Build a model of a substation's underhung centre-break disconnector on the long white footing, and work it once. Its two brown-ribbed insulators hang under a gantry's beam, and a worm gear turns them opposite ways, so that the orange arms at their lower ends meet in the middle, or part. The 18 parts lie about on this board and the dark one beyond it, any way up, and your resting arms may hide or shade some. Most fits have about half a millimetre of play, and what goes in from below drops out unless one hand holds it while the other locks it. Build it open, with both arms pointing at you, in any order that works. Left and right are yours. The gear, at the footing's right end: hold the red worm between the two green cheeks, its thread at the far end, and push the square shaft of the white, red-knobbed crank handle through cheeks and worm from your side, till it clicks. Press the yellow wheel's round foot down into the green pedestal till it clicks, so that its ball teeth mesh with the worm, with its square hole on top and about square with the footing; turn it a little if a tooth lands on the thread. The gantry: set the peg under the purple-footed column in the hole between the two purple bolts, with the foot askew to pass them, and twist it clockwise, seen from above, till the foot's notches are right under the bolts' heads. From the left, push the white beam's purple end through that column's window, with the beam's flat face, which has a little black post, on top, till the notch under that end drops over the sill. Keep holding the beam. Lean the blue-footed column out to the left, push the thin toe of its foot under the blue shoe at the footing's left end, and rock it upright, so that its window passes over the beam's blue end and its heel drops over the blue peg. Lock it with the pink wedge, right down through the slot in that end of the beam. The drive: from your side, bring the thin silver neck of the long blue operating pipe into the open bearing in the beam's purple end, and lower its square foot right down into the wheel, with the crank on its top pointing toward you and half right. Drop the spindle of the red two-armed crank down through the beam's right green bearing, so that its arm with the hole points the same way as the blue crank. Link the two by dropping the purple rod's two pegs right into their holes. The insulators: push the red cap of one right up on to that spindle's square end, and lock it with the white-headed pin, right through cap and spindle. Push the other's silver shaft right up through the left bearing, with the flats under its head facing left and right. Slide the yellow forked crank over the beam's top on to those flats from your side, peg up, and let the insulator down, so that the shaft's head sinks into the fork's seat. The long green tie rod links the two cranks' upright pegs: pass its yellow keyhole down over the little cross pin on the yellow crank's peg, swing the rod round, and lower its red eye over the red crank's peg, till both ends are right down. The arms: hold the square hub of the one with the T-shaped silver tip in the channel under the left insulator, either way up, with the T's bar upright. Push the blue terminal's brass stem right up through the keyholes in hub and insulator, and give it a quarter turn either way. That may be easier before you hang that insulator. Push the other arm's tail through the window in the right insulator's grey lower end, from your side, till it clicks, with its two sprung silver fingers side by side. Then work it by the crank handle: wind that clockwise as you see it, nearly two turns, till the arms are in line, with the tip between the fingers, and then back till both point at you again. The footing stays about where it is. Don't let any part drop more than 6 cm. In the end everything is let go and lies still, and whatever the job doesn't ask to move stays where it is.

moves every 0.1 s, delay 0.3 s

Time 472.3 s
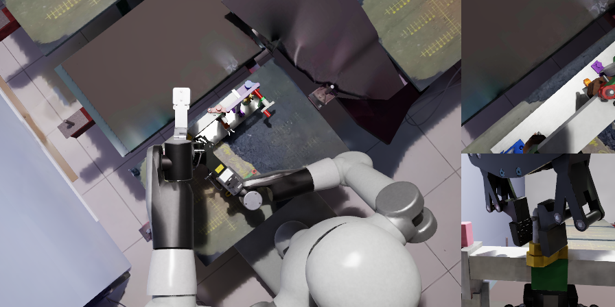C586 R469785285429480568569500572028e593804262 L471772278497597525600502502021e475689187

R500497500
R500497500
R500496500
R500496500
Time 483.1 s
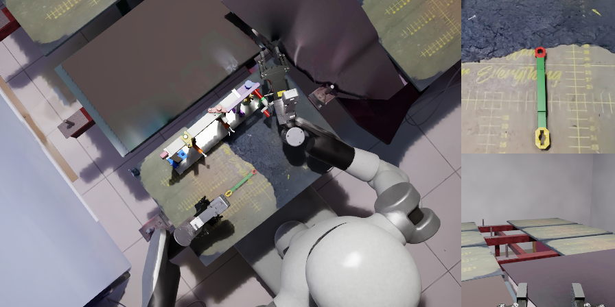C586 R531783350472480594596500528039e622807258 L488827233540584536565501424021e452735141

L528503522505500493500
L527503521505500494500
L524502518505501494500
L517502512503501495500e499512510
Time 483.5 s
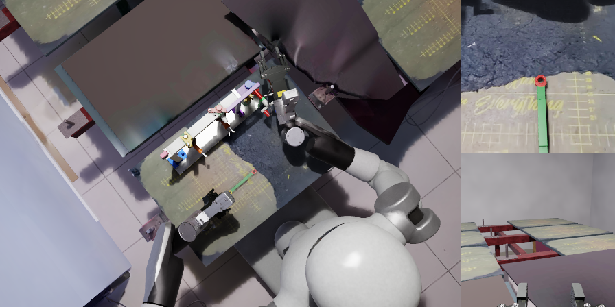C586 R531783350472480594596500528039e622807258 L498828242548577542565501424021e451737147

L512504510e499511509
L510506509
L510506508501500499500
L508505506
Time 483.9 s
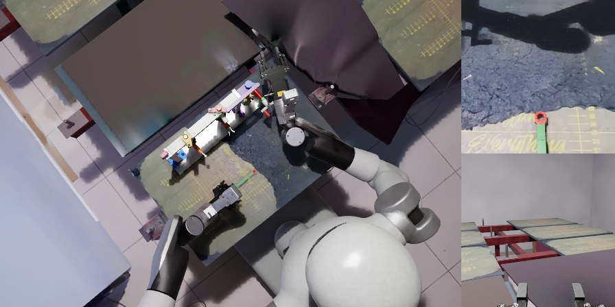C586 R531783350472480594596500528039e622807258 L505829248553572546565501424021e450740153

L506504504
L504504504
L504504504
L505504504
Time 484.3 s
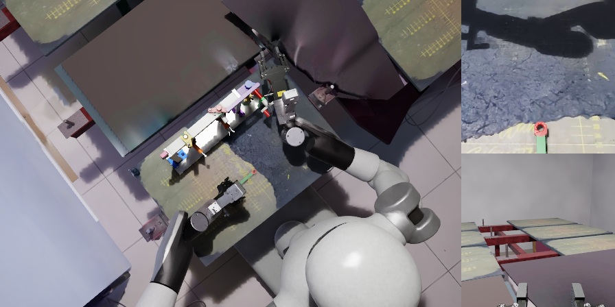C586 R531783350472480594596500528039e622807258 L508832250553571546565501424022e450743157

L503502503
L502501502
L501500503
L501499502500500499479
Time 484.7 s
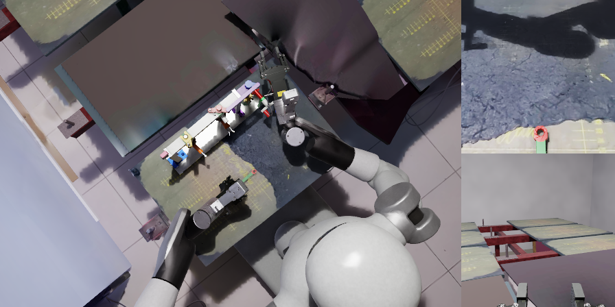C586 R531783350472480594596500528039e622807258 L510834251553571546565501424022e450744159

L500499502500500499479
L500499501500500500489
L501499501500500500492
L501499500500500500492
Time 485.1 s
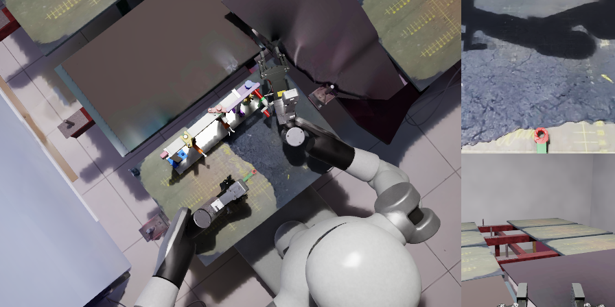C586 R531783350472480594596500528039e622807258 L510834251553571546565501424009e450744159

L500499500500500500492
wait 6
R504483498497493501500 L499484500
R508466496494485502500 L498469500500499500492
R507459493495483502500 L484457498502496500492
R500464490495484501500 L472453493502494500492
R497473488496487500500 L469458494501492500492
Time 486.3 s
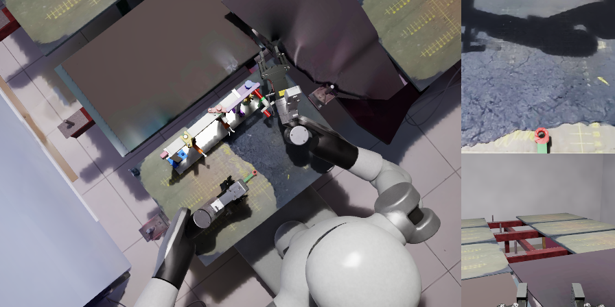C586 R531776349462485591592504539039e626806259 L510828251553571546565500424009e450742156

R496479488498489500500 L474465497501493501492
R494485488497489499500 L477469496501494501492
R497490493498493499500 L485478498501496500492
R497490492498493499500 L484478500501496500492
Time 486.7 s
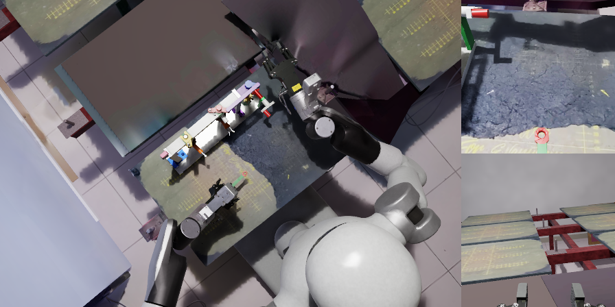C586 R529765345444490582582508557039e635802262 L500813248549571550571500430009e452736144

R493490487497491499500 L481474499500494500492
R493486485497490499500 L477469500501493500492e507502480
R496490490498493499500 L485478500501495500492e505504487
R496491490499494499500 L485480500501494500492
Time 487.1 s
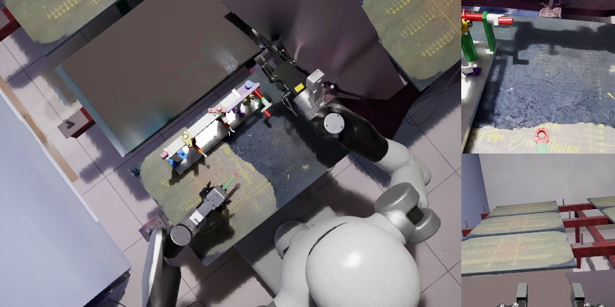C586 R527761340434495575574510566039e637799264 L493803247545571554576500435009e454735136

R492493484497491499500 L482475500500493500492
R492490482496489499500 L478468502501492500492
R496492489498493499500 L484478502501495501492
R496494489499494498500 L484478502501494501492
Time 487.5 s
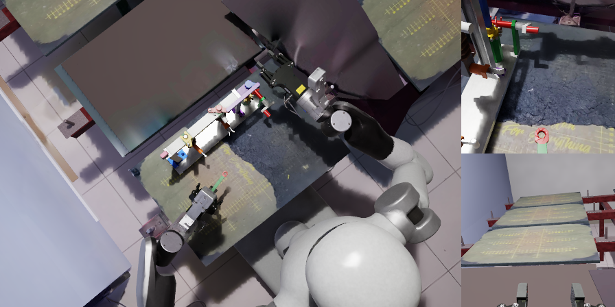C586 R524759334425499566565513575039e638798266 L486793246541571557582500442010e456735131

R492496482497491497500 L480473503500491500492
R492494480496490498500 L476468505501490500492
R496494487498493499500 L484478504501494501492
R496497486498494498500 L484478506501493501492
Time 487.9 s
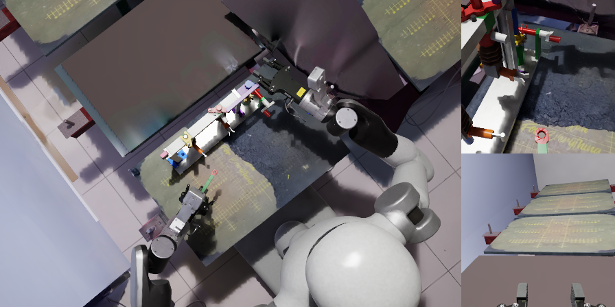C586 R521757328417505556556515582039e639796268 L479783247535571561587500451010e457734128

R493499481496491497500e495500504 L481474509501490500492
R491498478496490497500 L478468511501488500492
R495497487498494499500 L486479507500493501492
R494499483497493498500 L487479511501492501492
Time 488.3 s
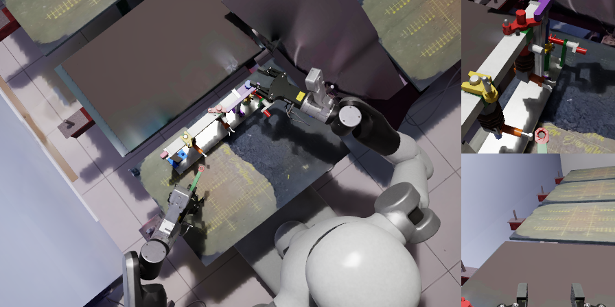C586 R518756321411510545546518587039e638795270 L471774249527571565592500462010e458733128

R492502476494490497500 L484476515500487500492
R492500477495490497500 L484475516501488501492
R490503474494490496500 L488478521501487501492
R488507469493488496500e498490513 L489480526500484500492
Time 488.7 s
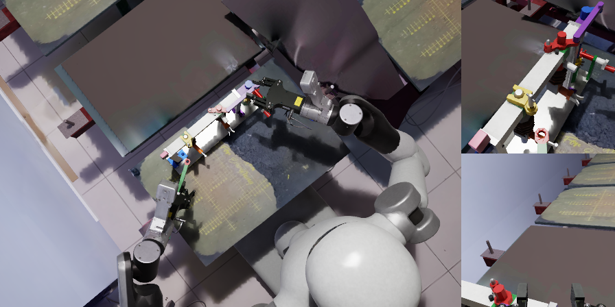C586 R515757312407516532535523591039e636795273 L465765253516571568597499477010e456731132

R491504477495491497500e505487513 L494486521500490501492
R493508480495492495500 L498491524500490501492
R489509473492490495500 L498493531500485500492
R490507477494492497500e500489512 L501496527500489501492
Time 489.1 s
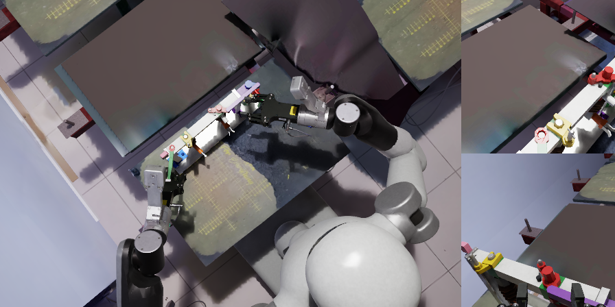C586 R511759301404523516523530593039e634793276 L461757261503571570600500496010e454726140

R489506479494493497500e502486514 L505501526500491501492
R489512478493493495500 L507506531500489500492
R487510477493492496500 L510508532499489500492
R491505485496495498500e498491509 L507506520499494500492
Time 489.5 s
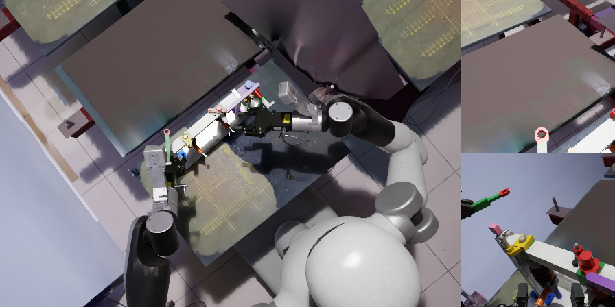C586 R507762291404529501513539591039e632790280 L460755272490570570599500515010e453721151

R491504490497497499500e500489510 L507507515499497500492
R490508491497497498500 L505509515500495500492
R489508489496497498500 L508511514499496500492
R491505490497497498500 L507510511
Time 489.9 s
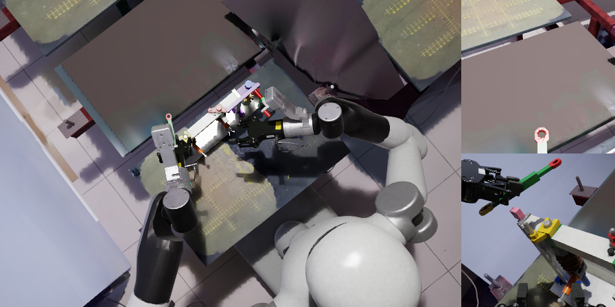C586 R502765284406532491508546589039e630788284 L463757282482570569597500525010e453717162

R493504492498497499500e497493507 L505507509500498500492e499508514
R494503495498498499500e500492507 L503506507500497500492e498510512
R496504497 L504506507
R495503496499499499500 L504505507500498500492
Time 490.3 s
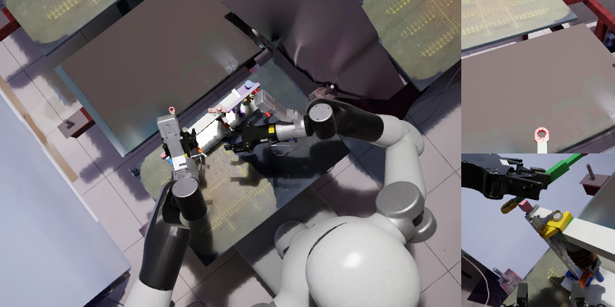C586 R498767280407533485504550586039e627787286 L465761287479571567595500530010e453717168

R495503495498498500500 L503504507
R496503495 L503505506499499500492
R497503497499499499500e501494505 L501504504
R499502499e502493505 L501503502e498509504
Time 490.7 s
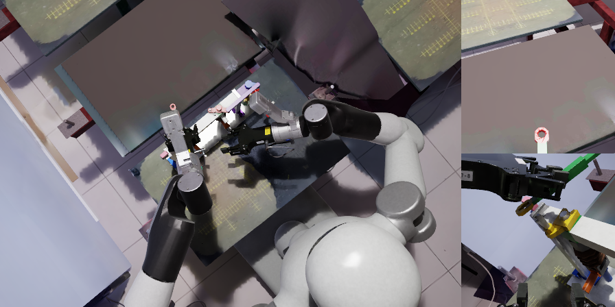C586 R497768278408534483503552585039e626785287 L467762289477570567595500532010e453719172

R500501502 L500502500e498509502
L500502500
hold
hold
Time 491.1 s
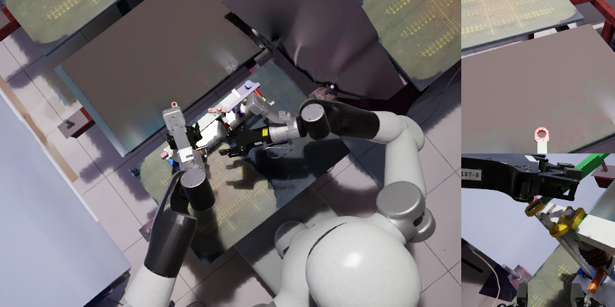C586 R496769277408535482503553585039e626784288 L468763290477571567595500533010e453720174

L498503501500496499492
L496506501500493499492
L499508501500496499492
L501508500
L501507500e498512502
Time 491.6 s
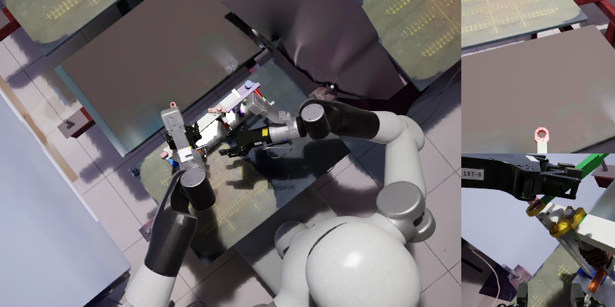C586 R496769277408535482503553585039e626784288 L466763291474571566593499538010e453721175

L501507500e498513502
L502508500
L501507500
L500507500
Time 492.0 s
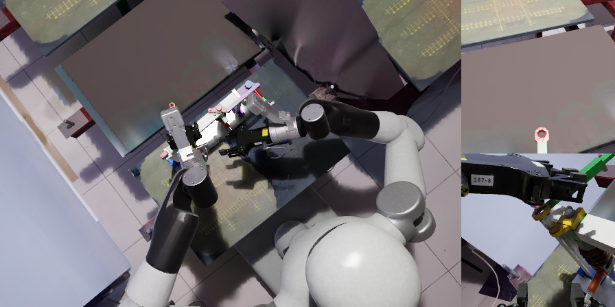C586 R496769277408535482503553585039e626784288 L466766291474571565592499538010e453723176

L500507500
L501506499
L501503499e499506501
Le499506501
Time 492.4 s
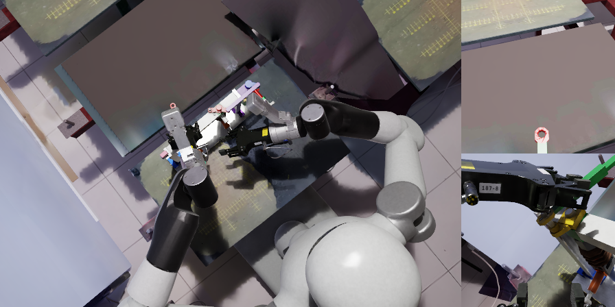C586 R496769277408535482503553585039e626784288 L466768291474571565592499538010e452726176

hold
hold
hold
hold
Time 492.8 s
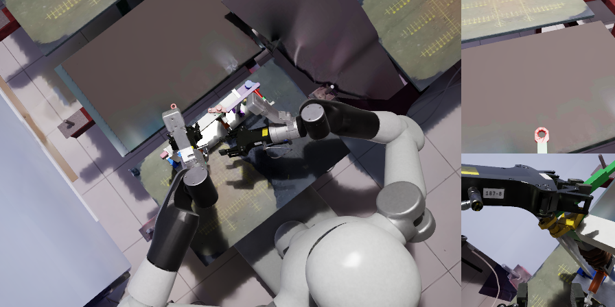C586 R496769277408535482503553585039e626784288 L467769291474571565592499538010e452727176

L503500501501508500491
L507499502501515500491
L507500500501516500491
L507499501502517500491
L506500501501517500491
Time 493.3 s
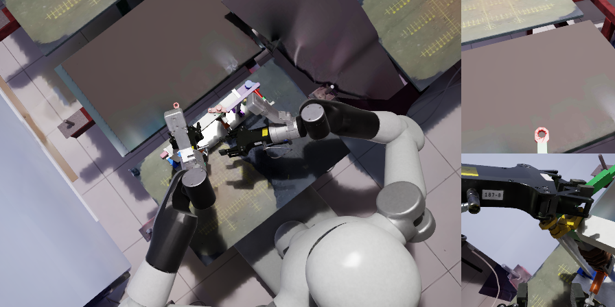C586 R496769277408535482503553585039e626784288 L469769291482570569596499527010e452728174

L506500501501517500491e498511492
L506500500501517499491e498510493
L506501498501516498491
L505500498501516499491
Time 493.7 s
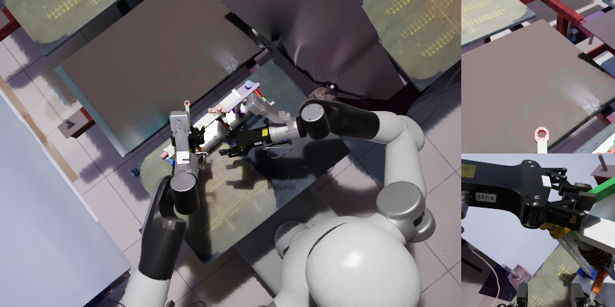C586 R496769277408535482503553585039e626784288 L472768292500569573600500500010e451730170

L506500497501517499491
L505501497501517499491
L504500497501516500491
L501499499501509500491
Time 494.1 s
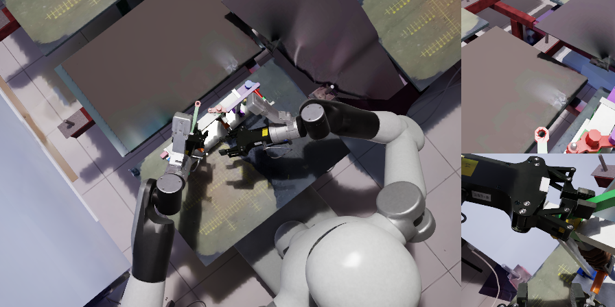C586 R496769277408535482503553585039e626784288 L476768291520567571597498474010e450732168

L503499499501510500491
L507499498501515500491
L503499500500509500491
hold
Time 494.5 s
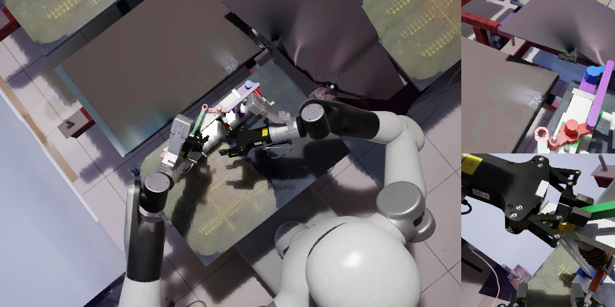C586 R496769277408535482503553585039e626784288 L478768290534566567590499456010e450731168

hold
hold
hold
hold
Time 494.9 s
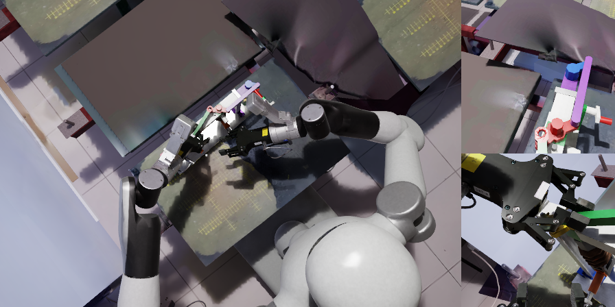C586 R496769277408535482503553585039e626784288 L479768290539566564586499449010e451730169

hold
L500501499
L499501499
L499503499499500501491
L499505499497500501491
L500505500497500501491
L500504501497500502491
L500504500497500502491
L501504500497500502491
L500503500
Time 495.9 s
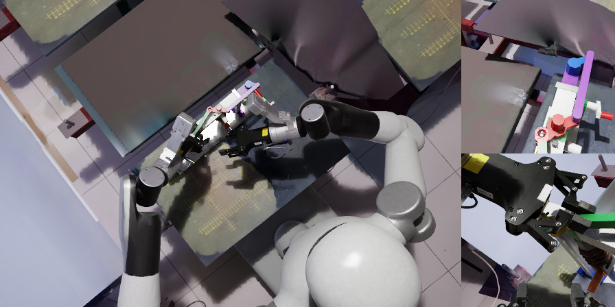C586 R496769277408535482503553585039e626784288 L478770290538569562586499449010e451729171

hold
hold
hold
hold
